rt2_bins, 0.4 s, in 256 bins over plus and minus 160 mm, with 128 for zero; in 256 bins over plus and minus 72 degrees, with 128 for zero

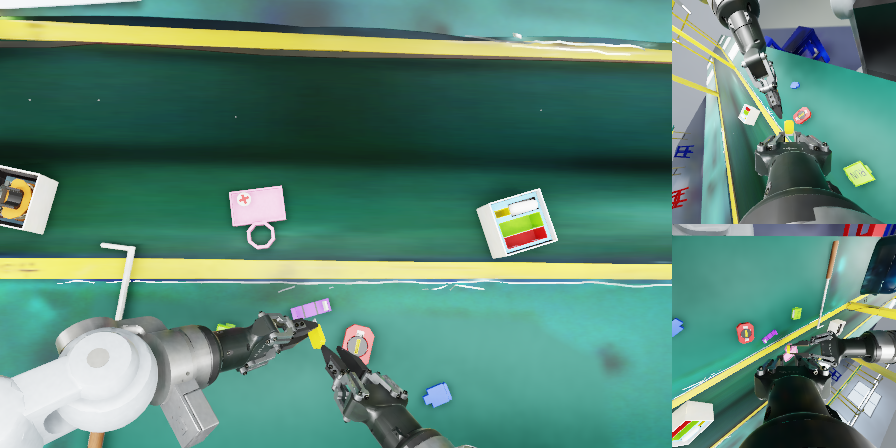R 346 -27 172, 52 46 -72, 11 80 59, 25. L 373 7 139, 10 -69 -72, -61 52 -59, 21. Camera 430 12 868, 13 -6 -99, 0 -100 6

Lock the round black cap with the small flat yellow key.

0 130 135 118 128 128 127 196 128 128 128 128 128 128 255
